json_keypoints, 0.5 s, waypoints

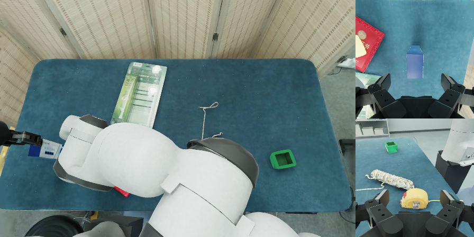R 285 71 123, -16 -87 -46, -98 18 0, 85. L 279 466 270, 9 3 -100, -8 100 2, 85. Camera 149 -3 870, 38 4 -93, 8 -100 -1
{"right": {"points": [304.9, 175.6, 177.9, 336.7, 61.3, 122.5, 233.6, 80.5, 123.0]}, "left": {"points": [267.8, 462.8, 389.8, 274.7, 518.1, 271.3, 283.3, 413.6, 269.5]}}

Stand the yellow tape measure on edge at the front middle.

{"right": {"points": [305.5, 173.7, 177.0, 336.8, 59.1, 121.8, 233.6, 78.7, 122.5]}, "left": {"points": [267.7, 462.8, 389.8, 274.6, 518.0, 271.3, 283.2, 413.6, 269.4]}}
